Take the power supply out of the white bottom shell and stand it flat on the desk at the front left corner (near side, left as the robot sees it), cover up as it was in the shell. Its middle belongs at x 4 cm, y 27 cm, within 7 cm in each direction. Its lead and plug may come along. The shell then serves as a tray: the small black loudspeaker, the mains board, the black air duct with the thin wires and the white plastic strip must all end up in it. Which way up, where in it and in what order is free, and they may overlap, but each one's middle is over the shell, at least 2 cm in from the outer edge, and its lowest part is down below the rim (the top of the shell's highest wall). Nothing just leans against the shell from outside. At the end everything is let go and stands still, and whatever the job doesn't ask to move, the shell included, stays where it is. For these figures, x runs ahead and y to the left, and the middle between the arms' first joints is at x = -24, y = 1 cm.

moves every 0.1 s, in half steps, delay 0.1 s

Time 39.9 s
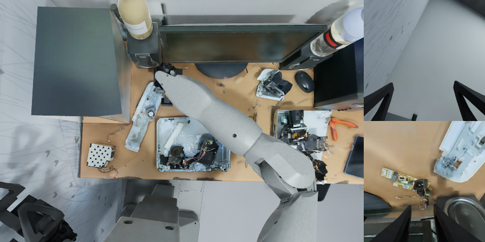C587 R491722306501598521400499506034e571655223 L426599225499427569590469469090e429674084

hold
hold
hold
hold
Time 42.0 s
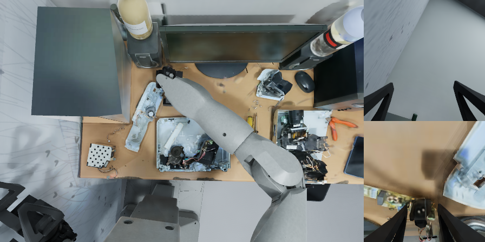C587 R491737308501598521400500505045e566659222 L426599225499427569590469469090e429674084

hold
R500502500500500500460
R498502499500500500460
R498500499500500500468
R501500498500500500471
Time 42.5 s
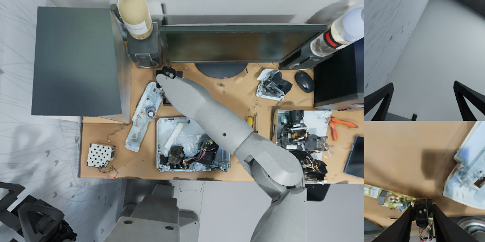C587 R491737308501598521400500505030e566659222 L426599225499427569590469469090e429674084

R501502498500500500471
R501502498500500500471
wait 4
R499490489
R500478479
R501456483500510500490
R505436497502518501490
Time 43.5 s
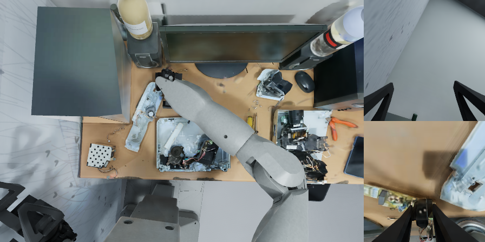C587 R491735305501598520400500505030e568659221 L426599225499427569590469469090e429674084

R513428482502532501490
R518426463502542501490
R529448435502546501490
R536472418500546500490
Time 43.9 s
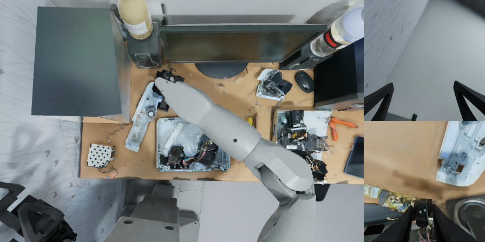C587 R493722300506598521404499529030e573659219 L426599225499427569590469469090e429674084

R539486404497546500490
R537488406499548502490
R537482413500548503490
R537482413500548500490e550492466
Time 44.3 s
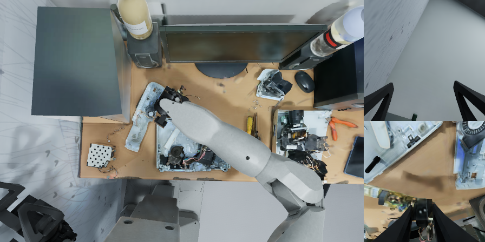C587 R500719281512598517420499560030e582662210 L426599225499427569590469469090e429674084

R538480414500548500490e550480472
R540476419500546500490
R539482423502546501490
R537496422501544498490
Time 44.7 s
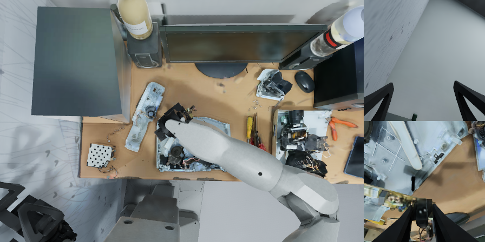C587 R506715264516598512444499583030e590660203 L426599225499427569590469469090e429674084

R530528431498534499490e533486476
R520546449497524500490e524490481
R514550483500512500490
R508554509504504501490
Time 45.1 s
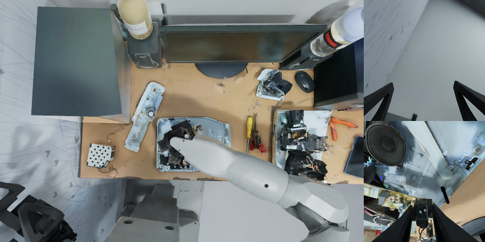C587 R510722250518598507463501593030e596660197 L426599225499427569590469469090e429674084

R505556504
R500554494
R497538497
R496526502
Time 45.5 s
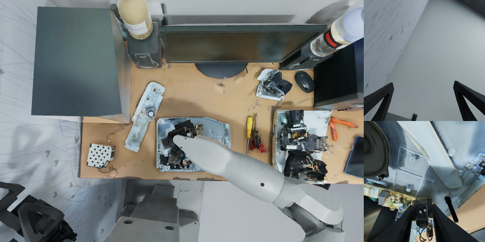C587 R512733250519598507465500594030e595664194 L426599225499427569590469469090e429674084

R496510505
R496500505
R499498504
R499498504
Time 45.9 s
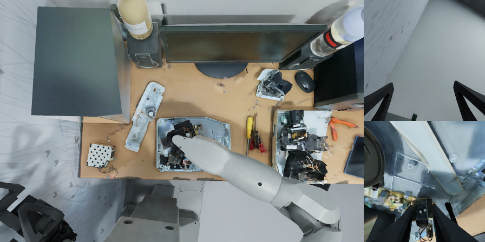C587 R512735251518598508464499593030e594665193 L426599225499427569590469469090e429674084

R499498504
R499498504
R499498504
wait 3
R500498500500500500514
R500500500500500500511
R500500500500500500510
hold
hold
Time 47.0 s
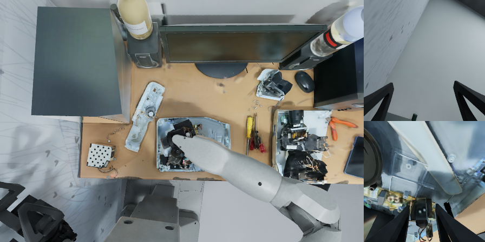C587 R511735251518598508464499593039e594665194 L426599225499427569590469469090e429674084

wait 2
R500476500
R500452500
R502420504
R504402508
R505396510
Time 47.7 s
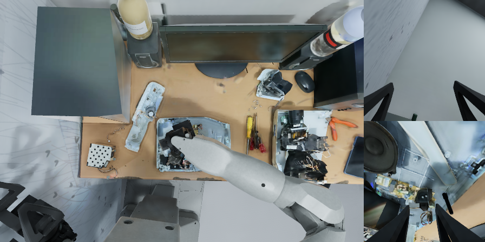C587 R511726250518598507463500593039e595661196 L426599225499427569590469469090e429674084

R505398507
R505410504e520436538
R505420504e520432538
R506448508
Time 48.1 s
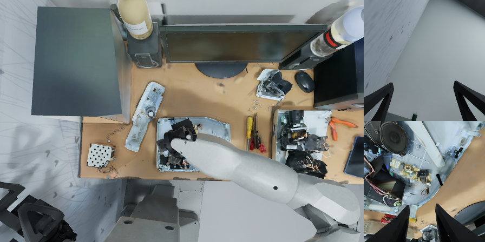C587 R511708250518598507463500593039e598653201 L426599225499427569590469469090e429674084

R507472514
R504498501
R504508493
R504504498
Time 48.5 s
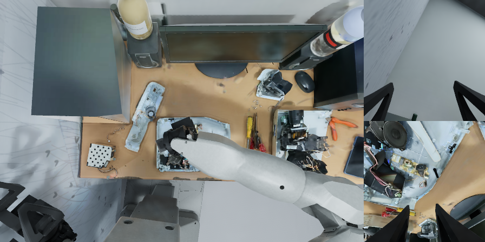C587 R511702251518598508463499593039e600648204 L426599225499427569590469469090e429674084

hold
hold
hold
hold
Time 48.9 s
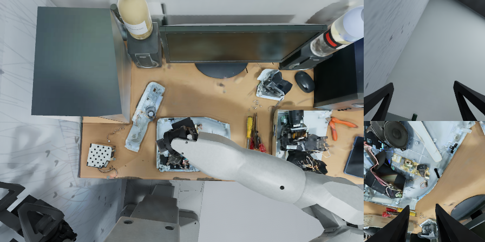C587 R511702251518598508463499593039e600648204 L426599225499427569590469469090e429674084

hold
hold
hold
hold
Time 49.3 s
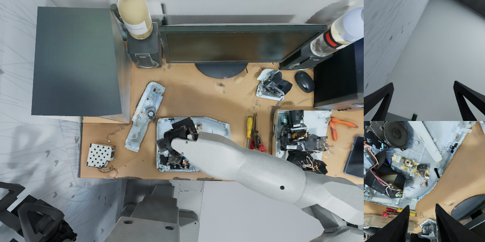C587 R511702251518598508463499593039e600648204 L426599225499427569590469469090e429674084

hold
hold
hold
hold
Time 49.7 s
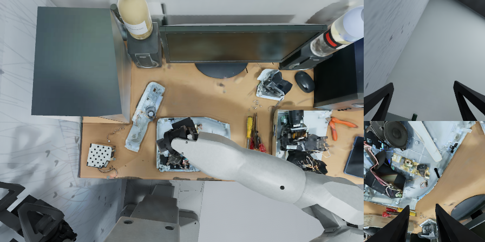C587 R511702251518598508463499593039e600648204 L426599225499427569590469469090e429674084

done
